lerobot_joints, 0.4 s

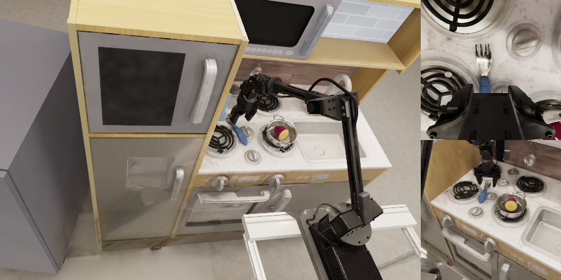R joints 16 47 -17 1 58 -1, 409 118 47, 1 0 -100, 28 -96 0, 46. Camera -188 505 767, 56 -29 -78, -19 -96 22
{"j1.pos": 16.0, "j2.pos": 47.2, "j3.pos": -17.1, "j4.pos": 0.8, "j5.pos": 58.2, "j6.pos": -1.1, "grip.pos": 90}

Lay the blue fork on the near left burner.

{"j1.pos": 16.7, "j2.pos": 47.4, "j3.pos": -17.4, "j4.pos": 0.4, "j5.pos": 58.7, "j6.pos": -0.4, "grip.pos": 89}
